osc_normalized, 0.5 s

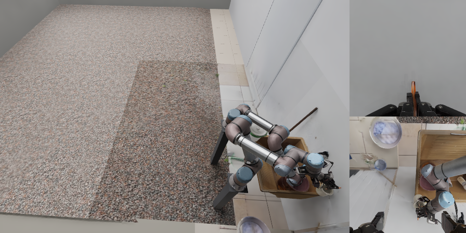R 373 -371 888, 46 0 -89, 0 100 0, 88. L 849 -296 492, 85 -39 -35, -42 -91 0, 5. Camera -526 -828 2095, -4 60 -80, 100 6 0

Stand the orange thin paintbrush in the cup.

[0.000, 0.000, 0.000, 0.000, 0.000, 0.000, -1.00, -0.003, -0.001, -0.266, 0.000, 0.000, 0.000, 1.00]
